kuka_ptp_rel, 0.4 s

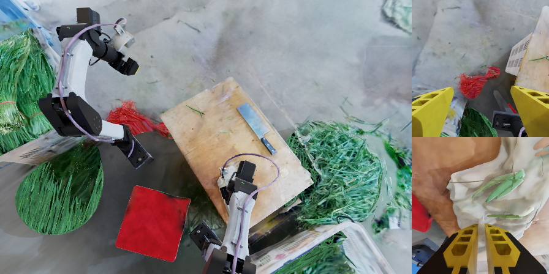R joints 28 86 46 -51 -1 -39, 200 -173 26, -2 1 -100, 91 -40 -2, 9. L joints 52 78 76 -69 17 40, 213 478 199, 41 6 -91, 17 -99 1, 94. Camera 105 -113 898, 19 21 -96, 75 -66 0

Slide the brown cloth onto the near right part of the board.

R: PTP_REL {A1 -4.81, A2 -3.08, A3 -2.75, A4 -0.24, A5 -0.11, A6 -4.56}
R: GRIP(0.0)
L: GRIP(94.4)
